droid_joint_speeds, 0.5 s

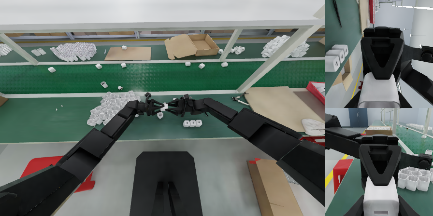R joints -31 28 57 -73 -23 51 -26, 480 -3 158, 1 100 0, 100 -1 0, 32. L joints 14 -21 -33 79 116 -9 -64, 480 25 154, 0 -100 0, 1 0 100, 34. Torso joints 40. Base. Camera 216 24 602, 50 0 -86, 0 -100 -1

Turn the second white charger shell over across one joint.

[0.00, 0.00, 0.00, 0.00, 0.00, -0.01, 0.00, 0.73, 0.00, 0.01, 0.00, 0.01, 0.00, 0.01, -0.01, 0.44, 0.000, 0.000, 0.000, 0.000]
